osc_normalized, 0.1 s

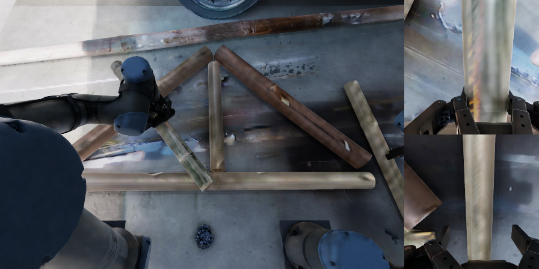R 303 -737 88, 0 0 -100, 11 -99 0, 87. L 443 170 111, 2 1 -100, -61 79 -1, 50. Camera 77 2 848, 38 0 -92, 0 -100 0

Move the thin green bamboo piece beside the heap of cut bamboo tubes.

[0.000, 0.000, 0.000, 0.000, 0.000, 0.000, -1.00, -0.002, -0.001, -0.018, 0.000, 0.000, 0.000, 0.78]
